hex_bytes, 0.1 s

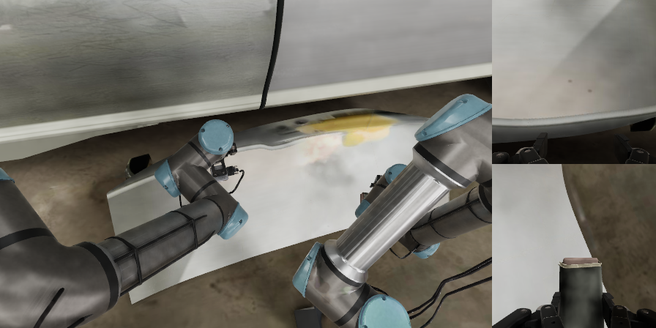R 559 1133 384, 20 98 9, -12 12 -98, 48. L -35 938 442, -8 96 29, -96 0 -27, 75. Camera 1432, 7 91 41, 100 -8 0

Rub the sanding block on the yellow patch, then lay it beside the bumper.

8658EC90E7AC81F88EE90800800800800800800001
